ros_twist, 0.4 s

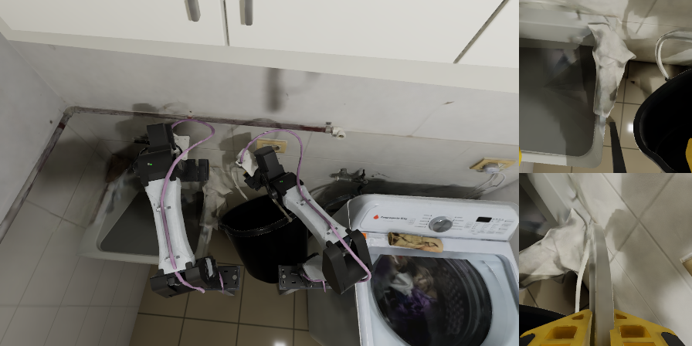R 333 33 192, 56 45 -69, 75 -63 20, 8. L 274 223 305, 44 0 -90, 1 -100 1, 94. Camera -96 20 988, 47 -2 -88, -2 -100 2

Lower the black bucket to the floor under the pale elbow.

right_twist: {linear: {x: -0.061, y: -0.032, z: -0.094}, angular: {x: -0.27, y: 0.44, z: 0.13}}
right_gripper: {position: 0.000}
left_twist: {linear: {x: 0.000, y: 0.000, z: 0.000}, angular: {x: 0.00, y: 0.00, z: 0.00}}
left_gripper: {position: 0.094}
